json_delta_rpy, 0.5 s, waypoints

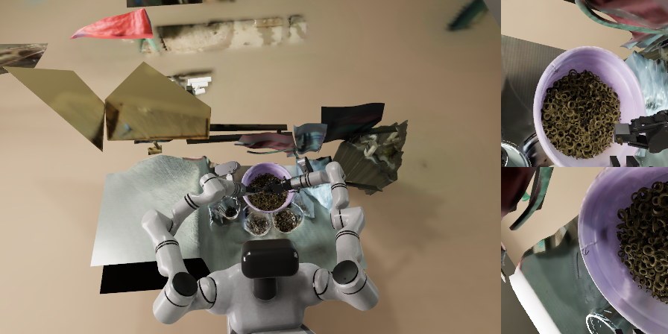R 402 -53 185, 3 84 -55, -56 -44 -71, 15. L 375 -1 240, 17 -47 -86, -2 -88 48, 13. Camera 12 29 1360, 40 -1 -92, -6 -100 -1

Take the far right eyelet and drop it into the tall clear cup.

{"right": {"position": {"x": -1.5, "y": 1.2, "z": 2.7}, "rotation": {"roll": 1.4, "pitch": 0.5, "yaw": -1.0}, "grip": 0.00}, "left": {"position": {"x": 1.0, "y": -9.0, "z": 3.6}, "rotation": {"roll": -1.6, "pitch": 0.4, "yaw": 1.0}, "grip": 0.22}}
